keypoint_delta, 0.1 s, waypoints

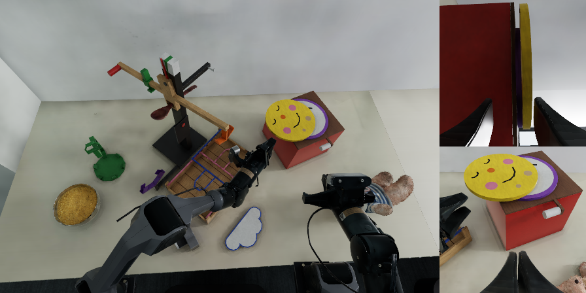R 290 617 244, -1 54 84, 100 -1 2, 0. L 179 731 411, 61 4 79, 5 -100 2, 31. Camera 895, 2 88 48, 100 -2 0

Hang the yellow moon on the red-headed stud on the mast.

R500500499499499501499499501 L506499509498494499502485501
